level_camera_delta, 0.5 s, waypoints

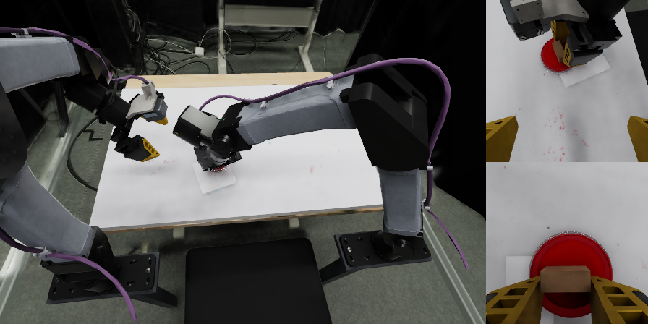R -50 548 379, -16 88 45, 92 -3 39, 34. L -177 453 369, 67 75 -1, -1 0 -100, 92. Camera 583, 4 83 56, 100 -5 0

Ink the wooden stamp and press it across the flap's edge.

R500502500499500498526 L500499500501500500501
